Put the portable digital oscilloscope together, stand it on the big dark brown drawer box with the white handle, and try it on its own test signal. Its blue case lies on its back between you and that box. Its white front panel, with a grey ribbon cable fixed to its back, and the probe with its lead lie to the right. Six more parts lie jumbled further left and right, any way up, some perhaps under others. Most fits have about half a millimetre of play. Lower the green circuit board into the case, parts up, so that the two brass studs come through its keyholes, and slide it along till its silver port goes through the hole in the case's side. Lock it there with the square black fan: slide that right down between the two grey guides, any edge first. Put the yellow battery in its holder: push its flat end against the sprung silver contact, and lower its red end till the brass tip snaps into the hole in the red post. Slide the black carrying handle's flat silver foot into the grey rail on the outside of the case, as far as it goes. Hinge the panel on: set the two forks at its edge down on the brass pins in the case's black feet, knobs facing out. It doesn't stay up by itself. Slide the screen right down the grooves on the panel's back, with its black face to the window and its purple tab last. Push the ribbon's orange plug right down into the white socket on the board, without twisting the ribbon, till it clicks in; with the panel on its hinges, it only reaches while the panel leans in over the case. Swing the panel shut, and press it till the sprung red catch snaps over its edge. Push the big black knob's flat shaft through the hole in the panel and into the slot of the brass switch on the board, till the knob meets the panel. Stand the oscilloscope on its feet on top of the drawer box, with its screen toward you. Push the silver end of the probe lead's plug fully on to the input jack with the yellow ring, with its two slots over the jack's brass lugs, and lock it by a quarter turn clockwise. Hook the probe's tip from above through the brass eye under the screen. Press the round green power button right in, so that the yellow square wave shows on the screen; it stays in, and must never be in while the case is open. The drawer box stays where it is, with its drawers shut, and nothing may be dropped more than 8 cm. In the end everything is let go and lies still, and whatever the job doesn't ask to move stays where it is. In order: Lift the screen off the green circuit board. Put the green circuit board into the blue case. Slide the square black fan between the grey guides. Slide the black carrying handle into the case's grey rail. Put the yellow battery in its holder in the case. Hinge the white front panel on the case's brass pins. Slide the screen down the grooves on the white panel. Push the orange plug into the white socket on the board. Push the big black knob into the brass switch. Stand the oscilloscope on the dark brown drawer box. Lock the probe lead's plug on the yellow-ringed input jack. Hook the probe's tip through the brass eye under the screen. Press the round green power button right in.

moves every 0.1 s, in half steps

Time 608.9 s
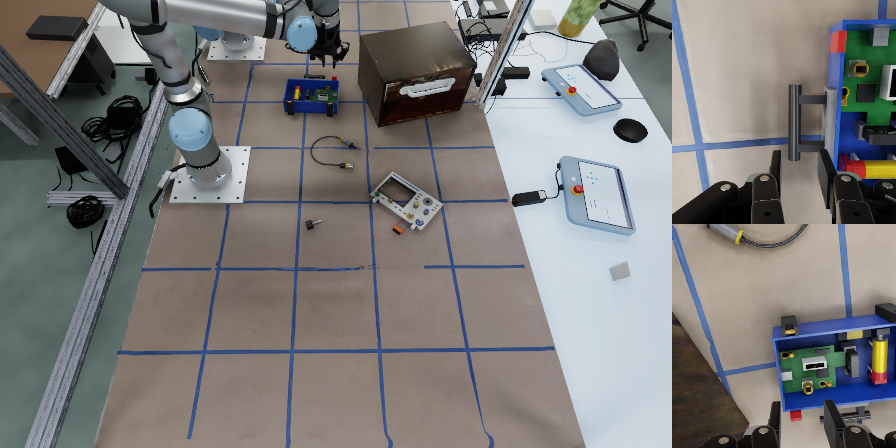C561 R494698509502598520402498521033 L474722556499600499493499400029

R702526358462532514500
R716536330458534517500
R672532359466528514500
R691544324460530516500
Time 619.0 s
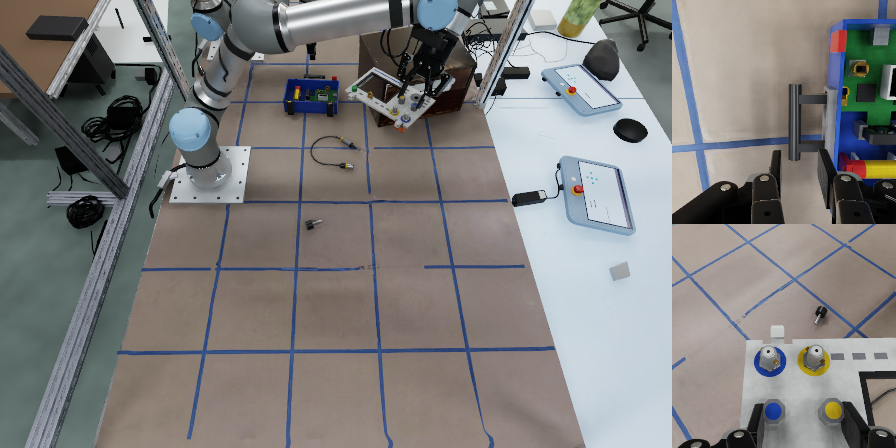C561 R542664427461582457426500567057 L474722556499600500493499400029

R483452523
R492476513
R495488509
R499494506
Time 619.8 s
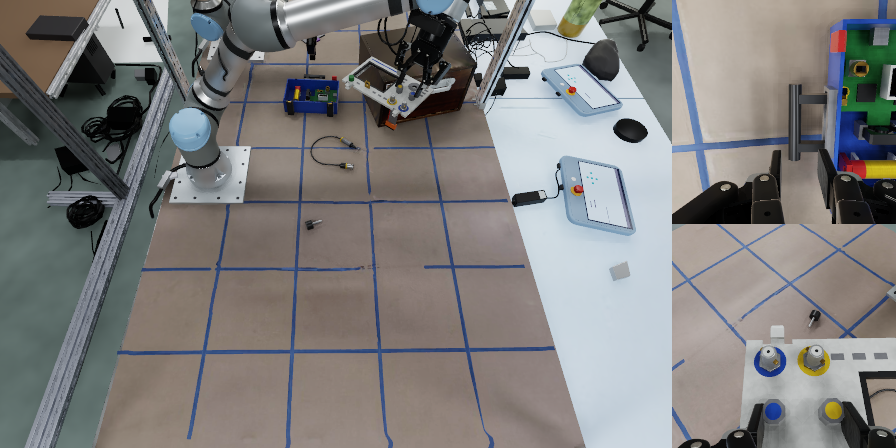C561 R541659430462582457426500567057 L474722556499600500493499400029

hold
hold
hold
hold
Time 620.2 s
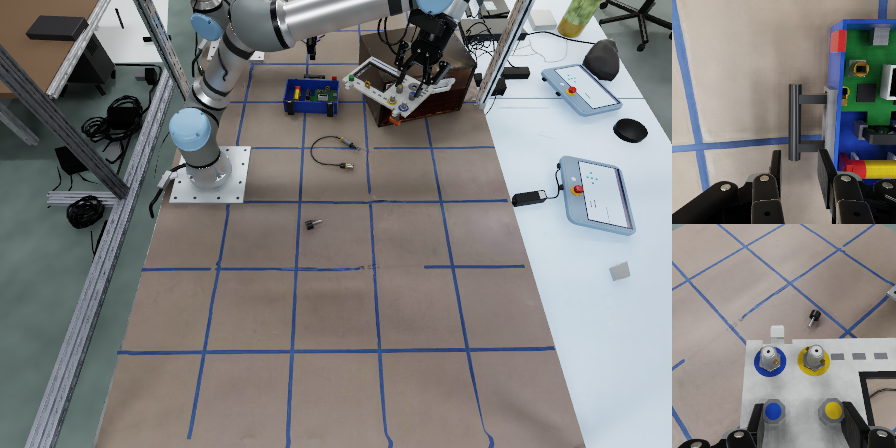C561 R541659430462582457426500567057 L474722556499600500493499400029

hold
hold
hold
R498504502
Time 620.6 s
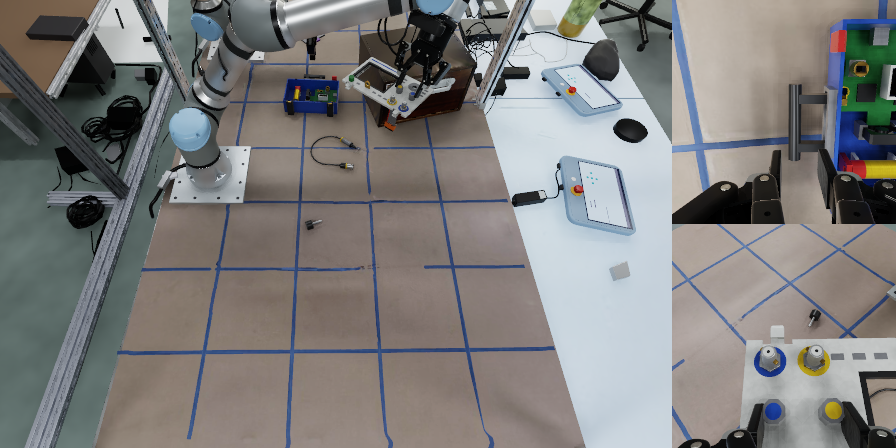C561 R541659430462582457426500567057 L474722556499600500493499400029

R496510511506500499490
R490522524514500500490
R480536542526498498490
R471552559536498498490
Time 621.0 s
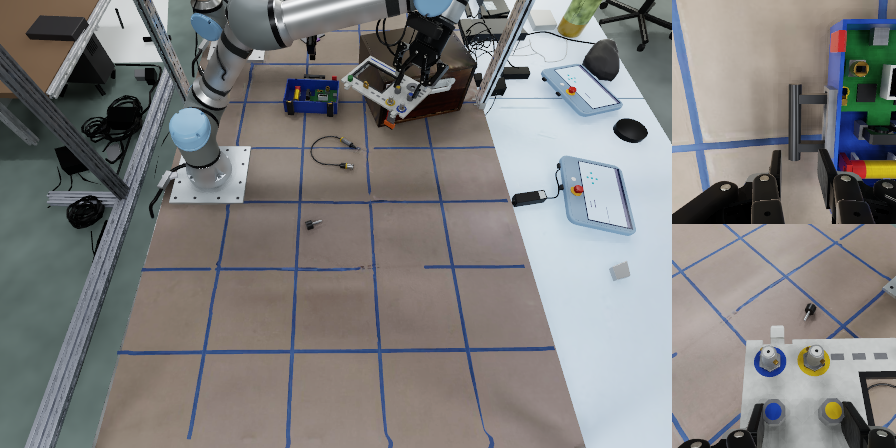C561 R540661432462584462426497567057 L474722556499600500493499400029

R462566577546496497490
R455576596556494495490
R447586614564492492490
R440592631571490489490
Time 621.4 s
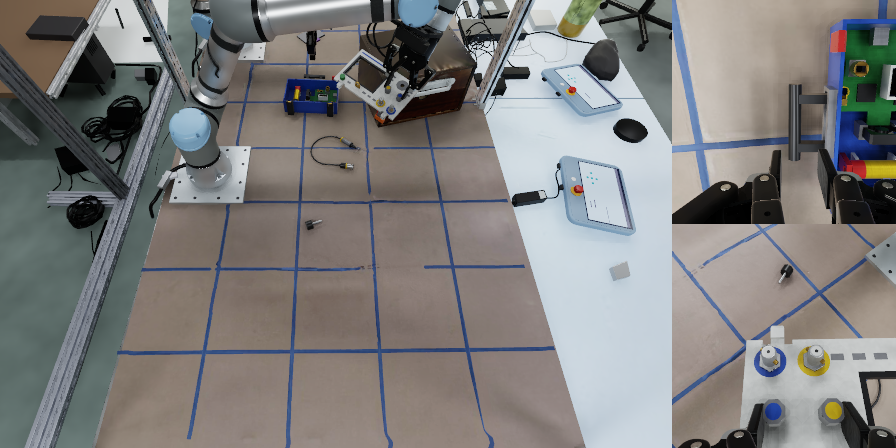C561 R534670443464591480424484563057 L474722556499600500493499400029

R432594645576488484490
R424594656582486479490
R417592665585482474490
R410586672586480468490
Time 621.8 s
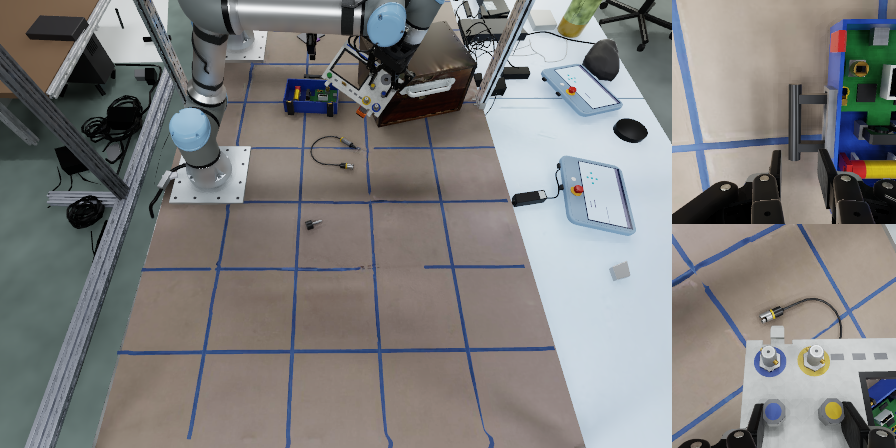C561 R526682461471595510419471551057 L474722556499600500493499400029

R404578675587478464490
R398568674584478458490
R393558669584478454490
R390548661579478451490
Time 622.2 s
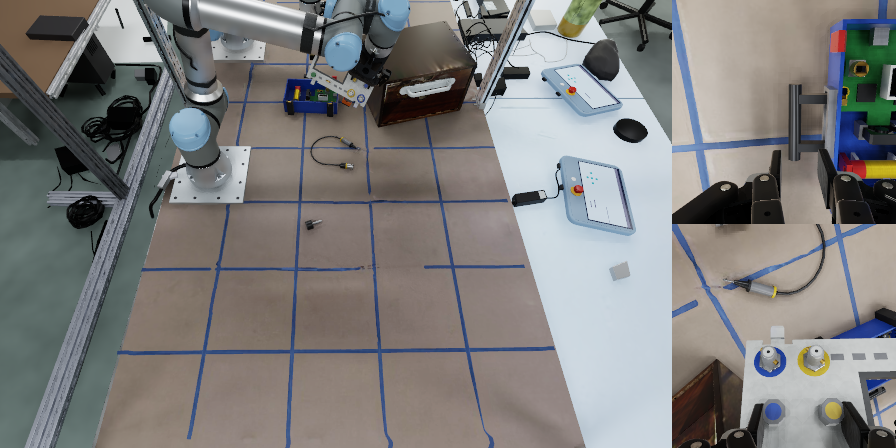C561 R514691482484590541410470532057 L474722556499600500493499400029

R386538652575480450490
R387528640571480450490
R387518627565482451490
R392512612557484452490
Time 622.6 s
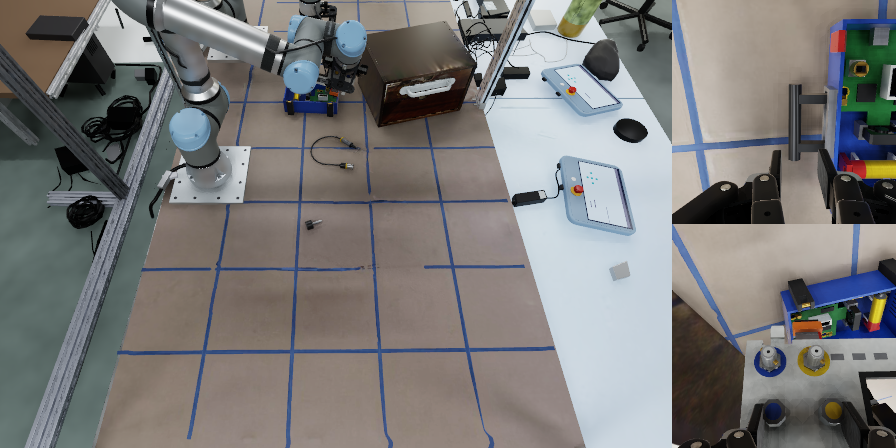C561 R500695499497575566403482517057 L474722556499600500493499400029

R400506597550488456490
R411502579542490461490
R427500562533492468490
R446500543525494478490
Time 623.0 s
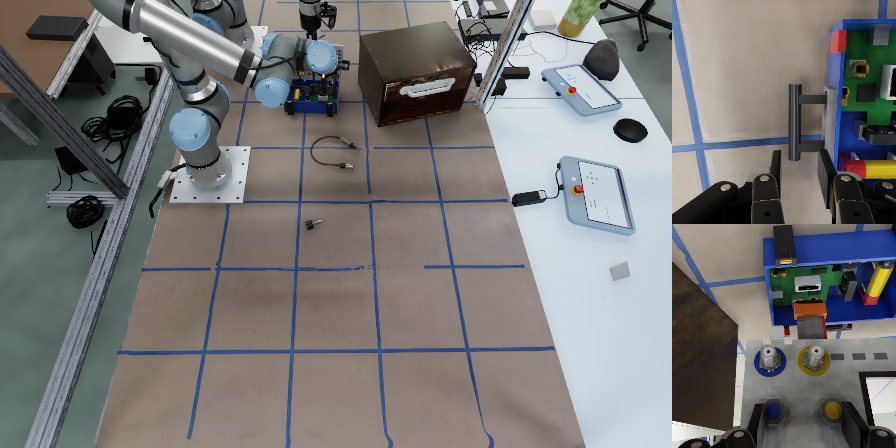C561 R489695509505562578401496510057 L474722556499600500493499400029

R466498528516496485490
R480498515509498493490
R491498507505498495490
R497500505
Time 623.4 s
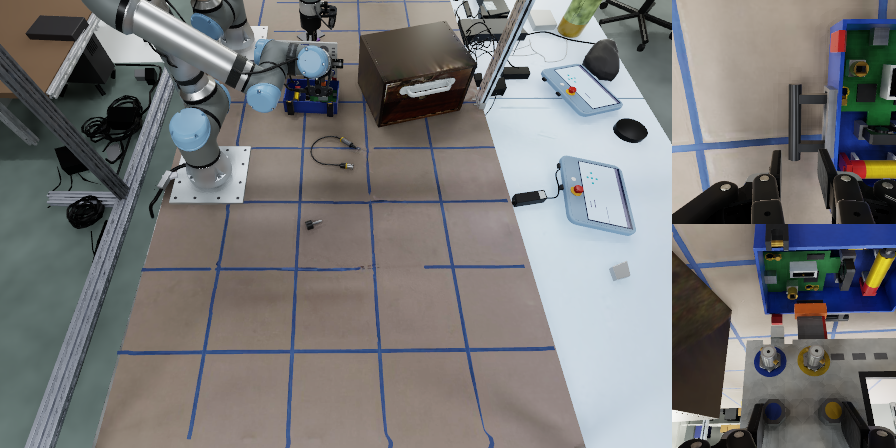C561 R486695512507558581400500508057 L474722556499600500493499400029

hold
hold
hold
hold
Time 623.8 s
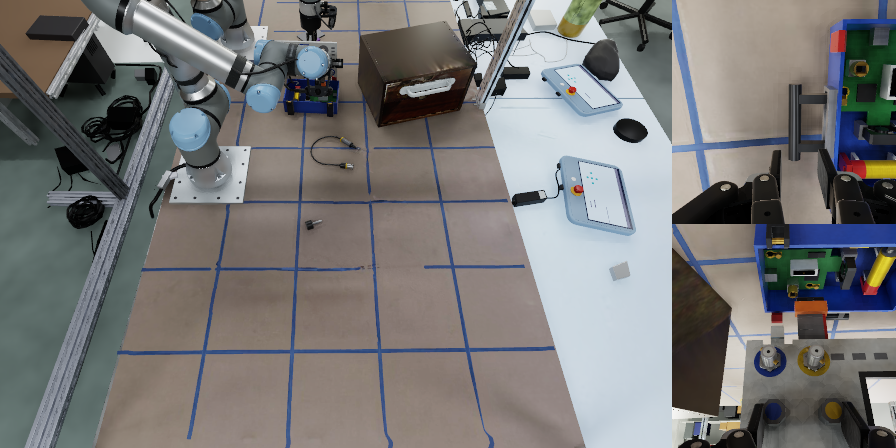C561 R486695512507557582400501508057 L474722556499600500493499400029

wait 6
R500506498
R500514498
R500522498
R500530498
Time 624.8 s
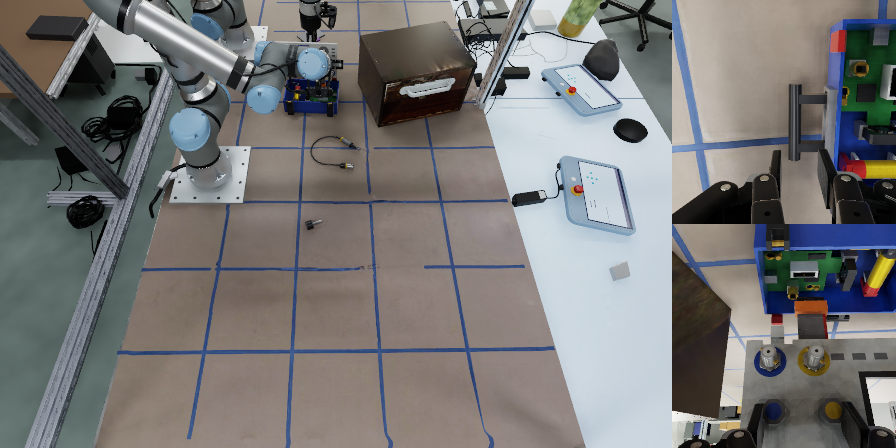C561 R486696512507557582400500508057 L474722556499600500493499400029

R500532498
R500534500
R500534500
R500534500
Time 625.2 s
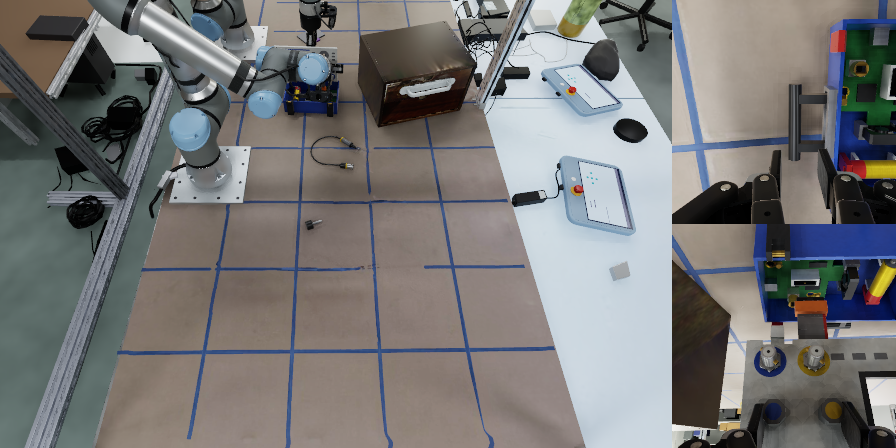C561 R486700512507557582400500508057 L474722556499600500493499400029

R500536500
R498536498
R498536498
R498530498
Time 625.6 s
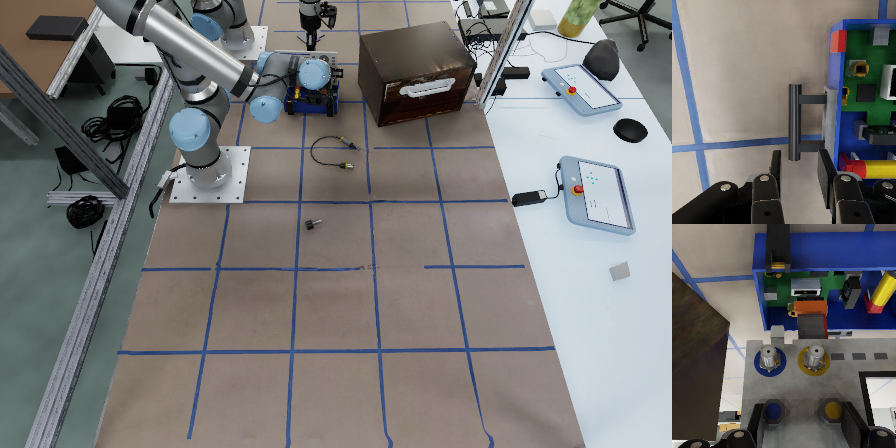C561 R486704512507557582400500508057 L474722556499600500493499400029

R499528496
R499528494
R499530492
R499530492
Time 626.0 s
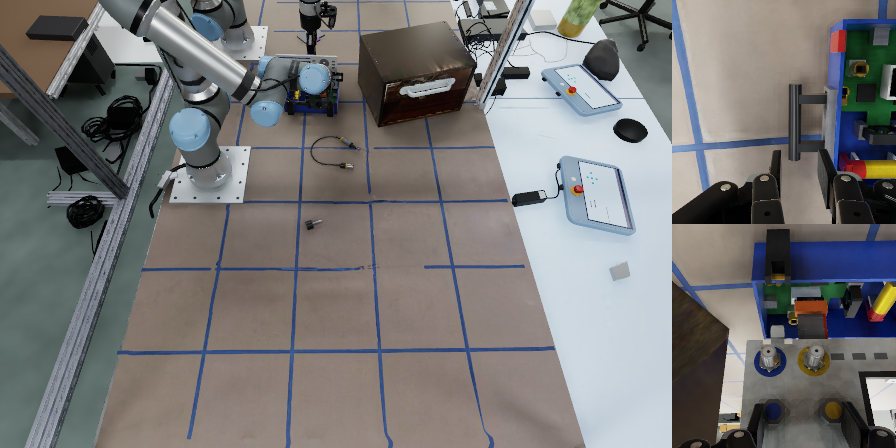C561 R486708511507557582400500508057 L474722556499600500493499400029

R499530492
R499528492
R499526492
R499524492
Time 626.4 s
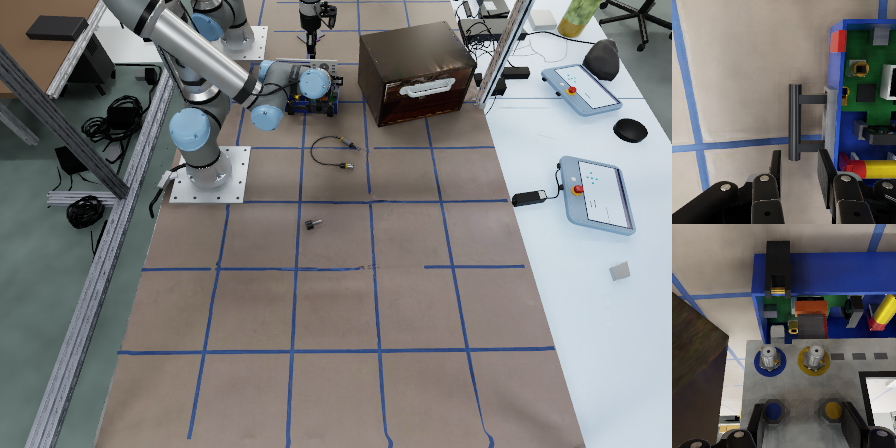C561 R486711510507557582400500508057 L474722556499600500493499400029

R499520494
R499518494
R499518494
R499516494
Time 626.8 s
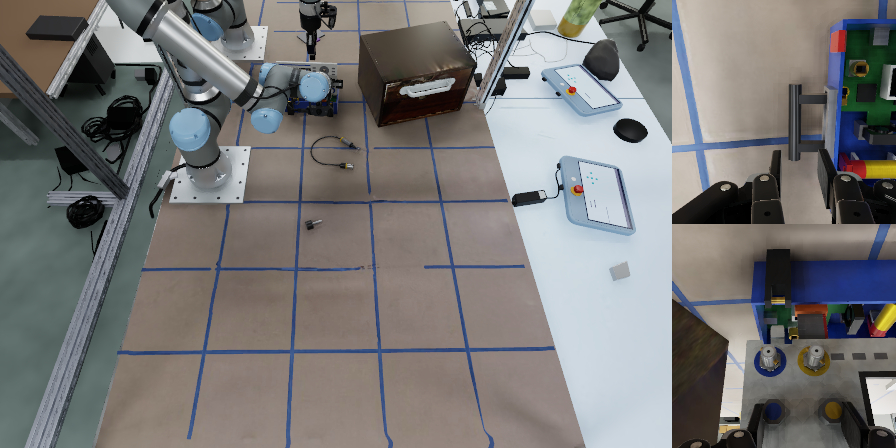C561 R486713510507557582400500508057 L474722556499600500493499400029

R499514494
R499514496
R499512496498500500490
R499512496
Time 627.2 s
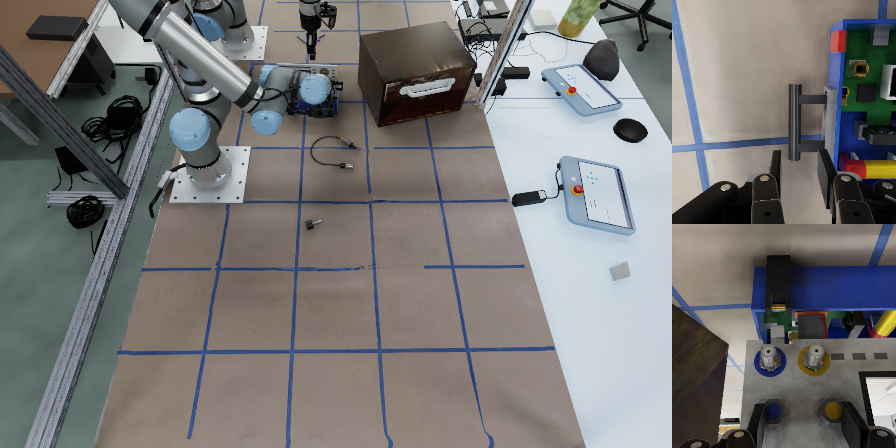C561 R486714509507557582400500508057 L474722556499600500493499400029

R497510496
R497510496
R498508498
R499506496
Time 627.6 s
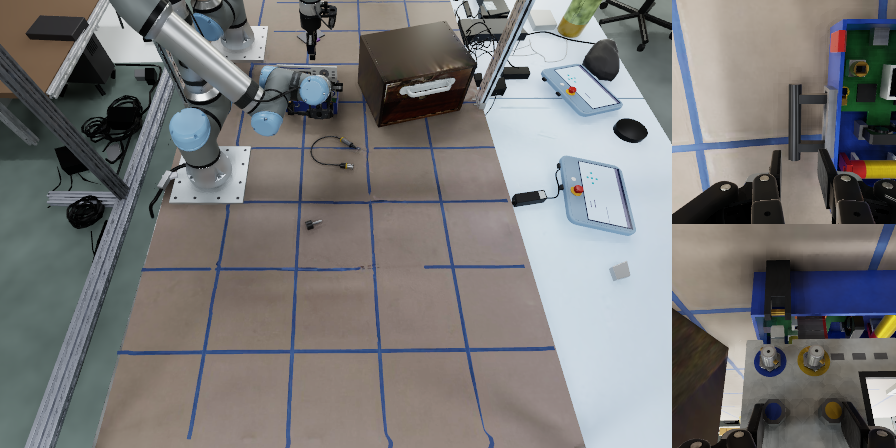C561 R486715509507558581400500508057 L474722556499600500493499400029

R499506496
R499506494
R499506494
R499508494
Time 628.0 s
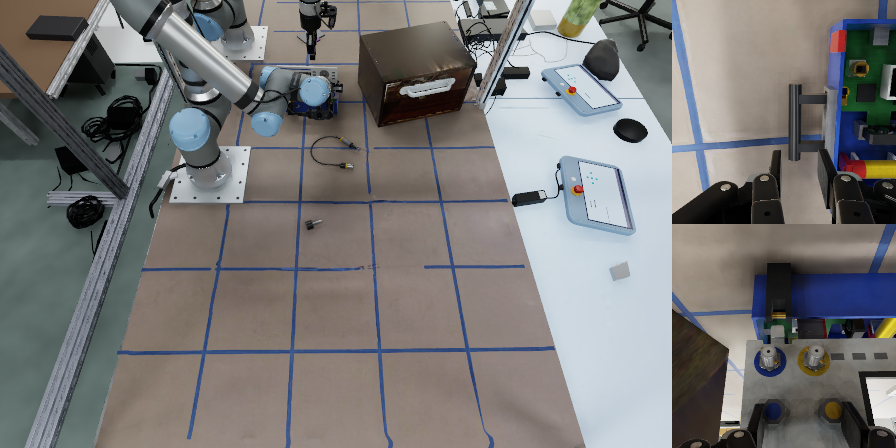C561 R486716508507558581400500508057 L474722556499600500493499400029

R497508494
R497508494
R497506496
R497504496
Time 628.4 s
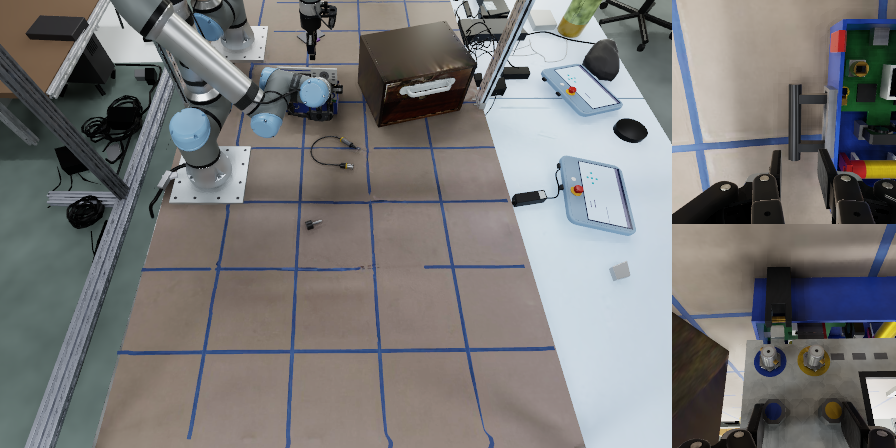C561 R486717508507558581400500508057 L474722556499600500493499400029

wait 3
R500502500
R500504500
R500504500
R502506500
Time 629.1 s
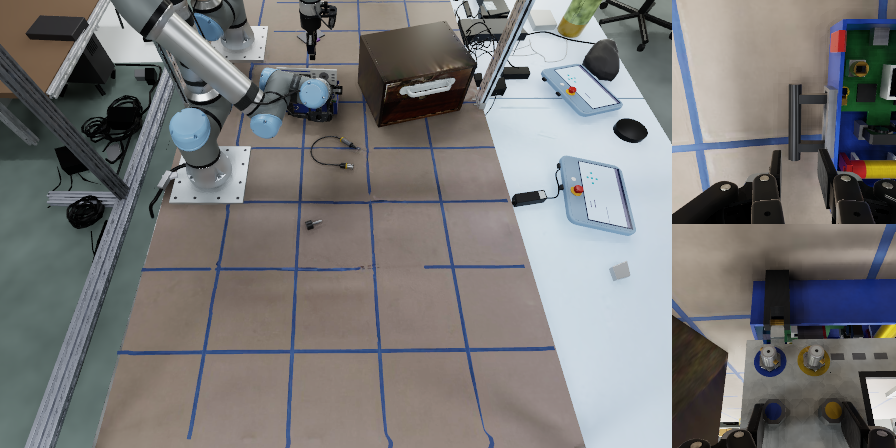C561 R486717507507558581400500508057 L474722556499600500493499400029

R502506500
R502508500
R500508500
R500508500
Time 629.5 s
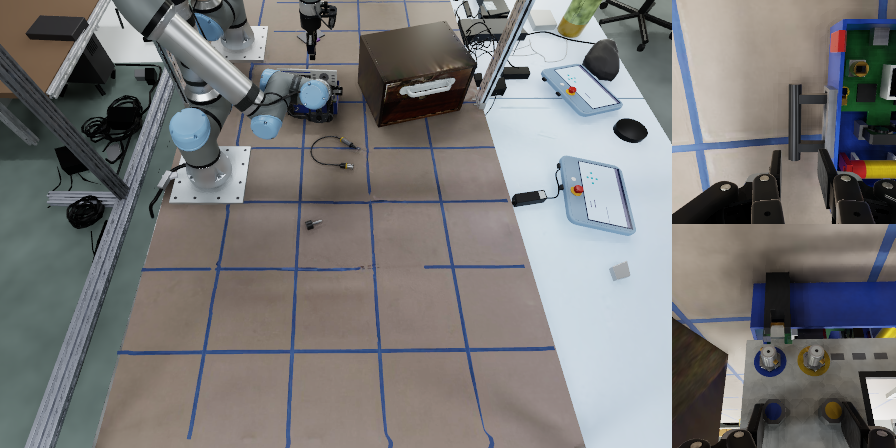C561 R486718507507558581400500508057 L474722556499600500493499400029

R500508500
R500508500
R500508500
R500508500
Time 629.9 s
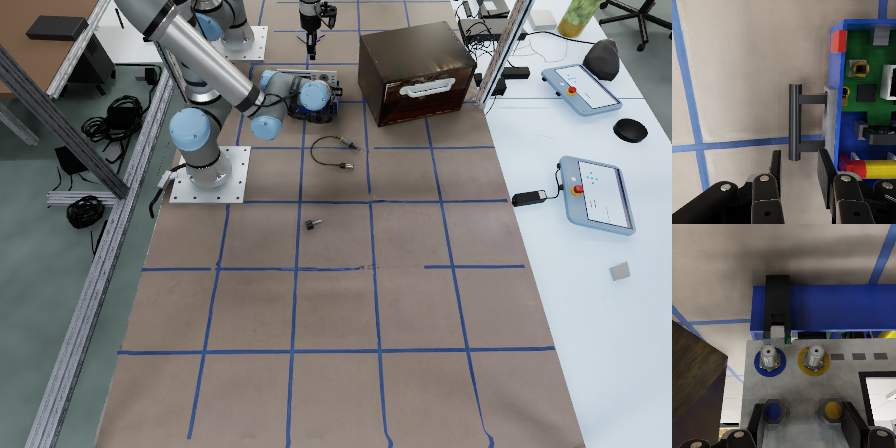C561 R486719507507558581400500508057 L474722556499600500493499400029

R502506500
hold
hold
hold
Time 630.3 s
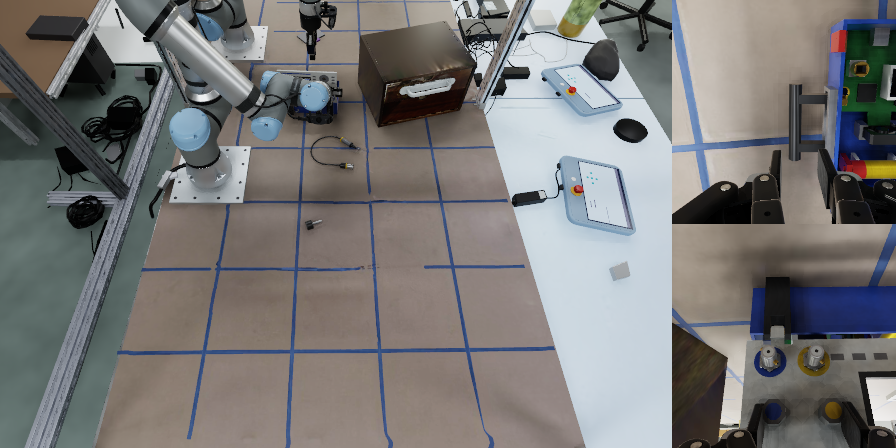C561 R486720507507558581400500508057 L474722556499600500493499400029

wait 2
L500502502502498500500
L504504510502492500500
L509506521504482499500
L513510532504468499500
L520514549506456499500
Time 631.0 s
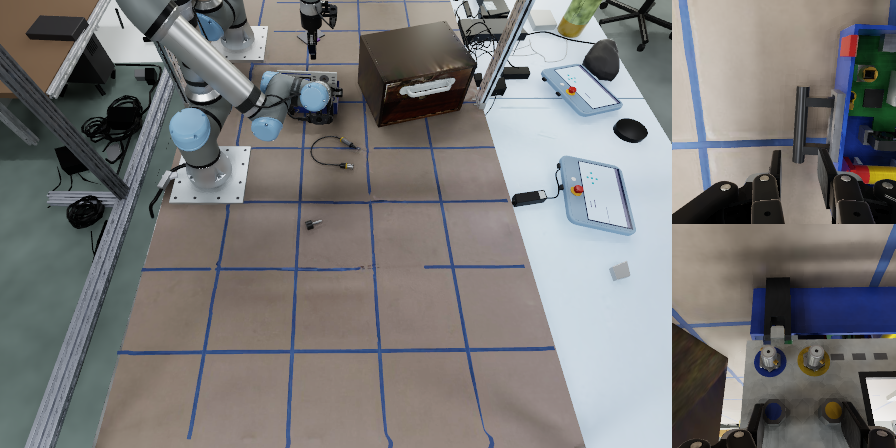C561 R486720507507558581400500508057 L474722558500600501500501400029

L522516563508442499500
L526520577510430498500
L528522589512420498500
L528524601512410498500
